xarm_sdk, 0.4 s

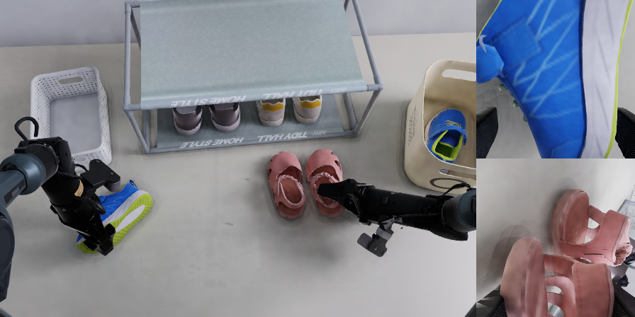R 306 -179 49, 38 76 -52, 1 56 83, 58. L 232 295 42, -26 -7 -96, -64 -73 22, 93. Camera 9 8 855, 43 0 -90, 0 -100 0
right.set_servo_cartesian([305.7, -178.6, 48.7, 122.2, 12.1, 160.9])
right.set_gripper_position(495)
left.set_servo_cartesian([231.7, 294.9, 41.8, 166.9, 8.7, -43.2])
left.set_gripper_position(792)

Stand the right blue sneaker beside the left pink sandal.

right.set_servo_cartesian([311.1, -178.4, 52.6, 121.1, 12.9, 160.5])
right.set_gripper_position(166)
left.set_servo_cartesian([229.8, 290.3, 39.8, 166.5, 8.3, -43.8])
left.set_gripper_position(800)
